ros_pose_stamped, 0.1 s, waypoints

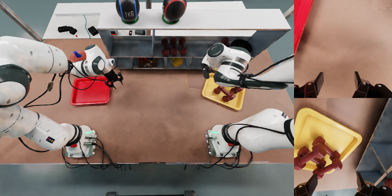R 409 -502 227, 17 -56 -81, 98 14 12, 77. L 375 259 100, -21 -27 -94, 54 -83 12, 63. Camera -46 20 935, 35 1 -94, 0 -100 -1
right_pose: {position: {x: 0.4087, y: -0.5019, z: 0.2271}, orientation: {x: 0.636, y: 0.706, z: -0.158, w: 0.266}}
right_gripper: {position: 0.0766}
left_pose: {position: {x: 0.3749, y: 0.2594, z: 0.1005}, orientation: {x: 0.946, y: 0.272, z: -0.142, w: 0.102}}
left_gripper: {position: 0.0625}

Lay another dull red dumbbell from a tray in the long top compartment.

right_pose: {position: {x: 0.3877, y: -0.5891, z: 0.1994}, orientation: {x: 0.810, y: 0.499, z: -0.217, w: 0.219}}
right_gripper: {position: 0.0760}
left_pose: {position: {x: 0.3748, y: 0.2596, z: 0.1002}, orientation: {x: 0.946, y: 0.271, z: -0.143, w: 0.103}}
left_gripper: {position: 0.0616}
